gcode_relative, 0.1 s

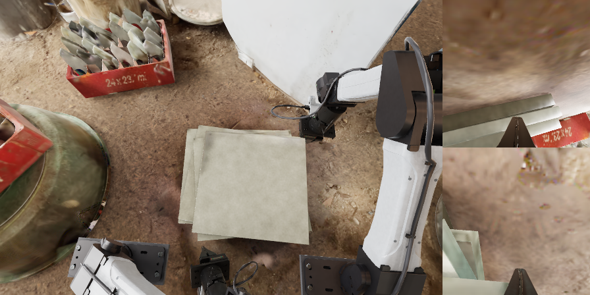R 389 -228 71, -8 10 -99, -6 -99 -10, 0. L 24 84 37, 56 35 -75, -24 94 26, 0. Camera 53 11 776, 38 6 -92, 7 -100 -3

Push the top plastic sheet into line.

T1 G91 G1 X3.2 Y4.8 Z-0.2 A0.0 B0.0 C0.8 S0.0
